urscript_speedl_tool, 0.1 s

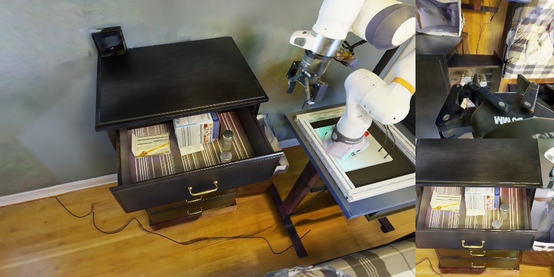R 299 535 576, -12 98 -16, 30 -11 -95, 88. Camera 658, 1 79 61, 100 -2 0

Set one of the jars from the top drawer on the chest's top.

speedl(in_tool([-0.060, -0.045, 0.064, 0.11, 0.00, 0.62]), a=5)
rq_move(0)
